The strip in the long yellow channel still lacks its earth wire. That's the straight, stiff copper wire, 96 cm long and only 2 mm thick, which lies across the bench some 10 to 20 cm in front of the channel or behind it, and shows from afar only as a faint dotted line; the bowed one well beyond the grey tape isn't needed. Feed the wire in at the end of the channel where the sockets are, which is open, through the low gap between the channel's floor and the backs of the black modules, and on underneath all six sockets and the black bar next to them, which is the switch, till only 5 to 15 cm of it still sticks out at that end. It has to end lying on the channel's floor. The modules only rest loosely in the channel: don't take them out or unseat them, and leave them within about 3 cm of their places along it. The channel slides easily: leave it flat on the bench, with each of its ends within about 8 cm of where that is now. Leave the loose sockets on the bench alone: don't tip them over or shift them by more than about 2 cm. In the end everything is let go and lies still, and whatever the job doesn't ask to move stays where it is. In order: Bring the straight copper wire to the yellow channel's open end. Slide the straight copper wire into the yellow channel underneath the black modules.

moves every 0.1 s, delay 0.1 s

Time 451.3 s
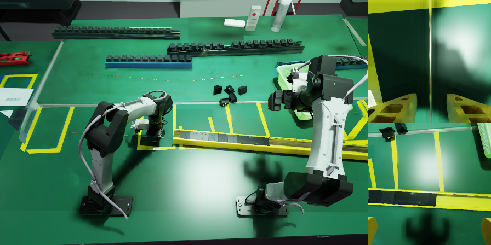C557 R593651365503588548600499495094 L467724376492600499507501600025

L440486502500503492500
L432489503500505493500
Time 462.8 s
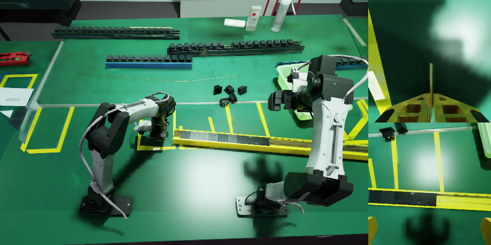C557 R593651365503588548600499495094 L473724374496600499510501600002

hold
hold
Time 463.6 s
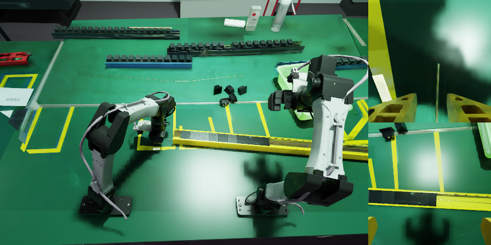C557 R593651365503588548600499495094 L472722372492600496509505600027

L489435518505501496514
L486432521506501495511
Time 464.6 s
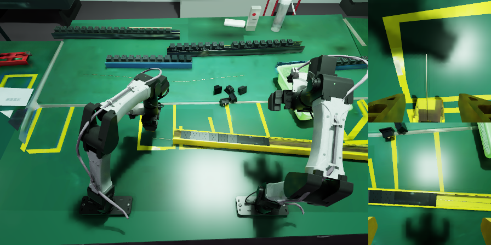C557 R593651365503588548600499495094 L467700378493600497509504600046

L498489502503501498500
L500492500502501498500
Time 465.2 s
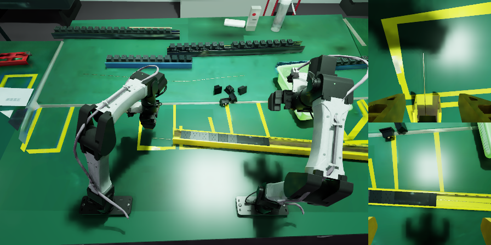C557 R593651365503588548600499495094 L466697379495600500510501599046

hold
hold
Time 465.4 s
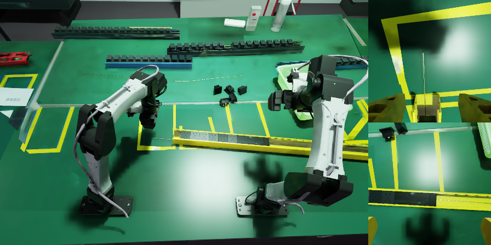C557 R593651365503588548600499495094 L466697379495600500510501599046

hold
hold
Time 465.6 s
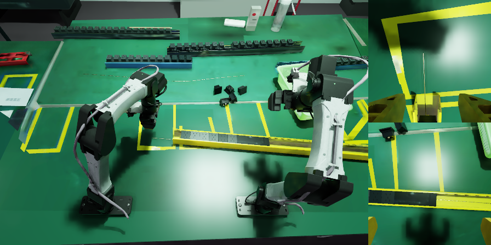C557 R593651365503588548600499495094 L466697378495600500510501599046

hold
hold
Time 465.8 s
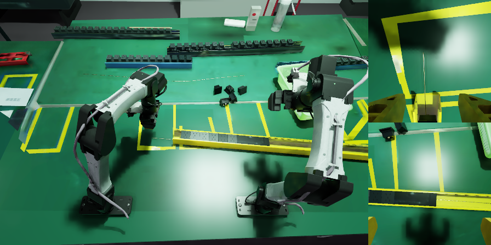C557 R593651365503588548600499495094 L466697378495600500510501599046

hold
hold
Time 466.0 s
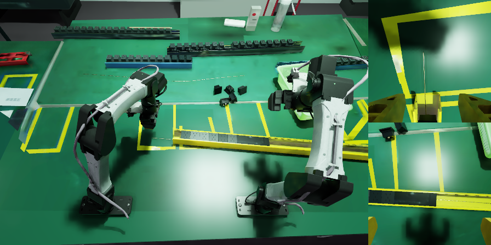C557 R593651365503588548600499495094 L466697378495600500510501599046

hold
hold
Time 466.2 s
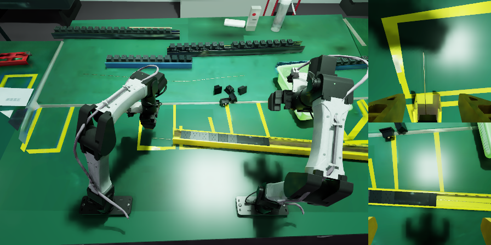C557 R593651365503588548600499495094 L466697378495600500510501599046

hold
hold
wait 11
done
